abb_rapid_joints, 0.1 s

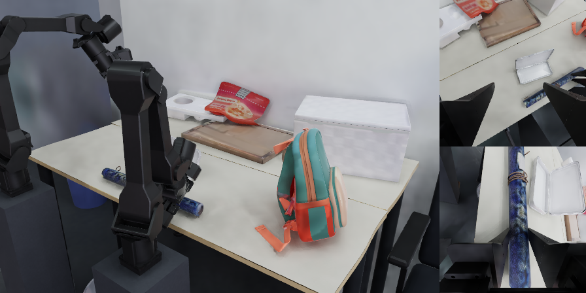R joints 19 93 12 33 -18 -75, 254 -108 32, 50 50 -70, 81 1 59, 28. L joints -1 90 84 -58 14 24, 372 200 265, 43 -25 -87, -48 -88 2, 85. Camera -426 -775 601, 73 55 -40, 60 -80 0
T_ROB_R: MoveAbsJ [18.8,92.6,11.8,33.2,-18.5,-74.7], vmax, fine, tool0;
T_ROB_R: g_MoveTo 28.2;
T_ROB_L: MoveAbsJ [-1.3,89.7,84.4,-58.0,13.9,23.5], vmax, fine, tool0;
T_ROB_L: g_MoveTo 85.3;

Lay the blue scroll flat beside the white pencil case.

T_ROB_R: MoveAbsJ [19.3,92.6,12.2,32.2,-18.0,-74.1], vmax, fine, tool0;
T_ROB_R: g_MoveTo 0.0;
T_ROB_L: g_MoveTo 86.0;
